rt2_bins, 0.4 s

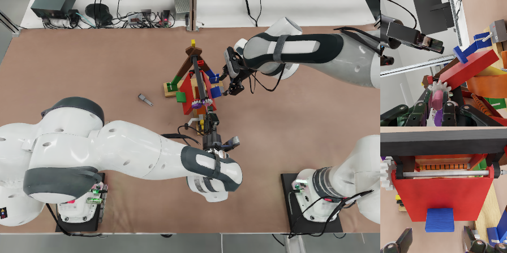R 410 -119 206, -6 49 -87, 98 18 3, 73. L 286 -51 223, 100 5 1, 1 20 -98, 16. Camera -53 19 934, 35 1 -94, 0 -100 -1

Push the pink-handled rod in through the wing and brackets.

0 128 128 128 128 128 128 38 127 127 129 128 128 127 255
